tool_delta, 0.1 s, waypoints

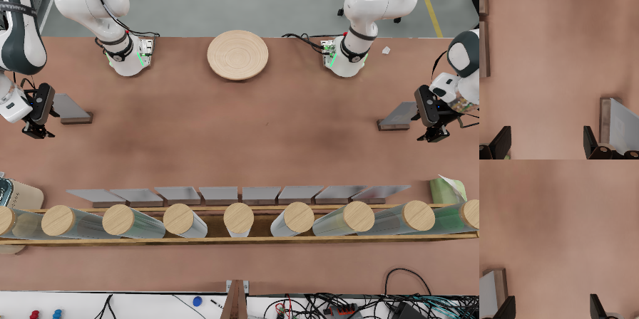R -643 800 425, 3 100 2, 0 2 -100, 75. L 608 797 410, -3 100 1, -3 -1 100, 74. Camera 1046, 0 94 35, 100 0 0

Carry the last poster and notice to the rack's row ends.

R450415503498497498501 L452576504501496501499
